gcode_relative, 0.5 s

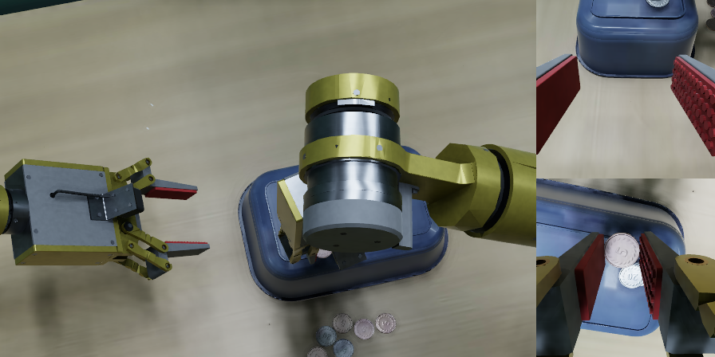R 404 -51 113, 0 -1 -100, -18 98 -1, 23. L 466 82 103, 0 -75 -66, -100 0 0, 57. Camera 187 62 952, 34 -8 -94, -23 -97 0

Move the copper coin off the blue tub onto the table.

T1 G91 G1 X-23.6 Y23.1 Z-6.7 A1.0 B1.8 C0.1 S18.3
T2 G91 G1 X0.0 Y0.0 Z0.0 A0.0 B0.0 C0.0 S56.8
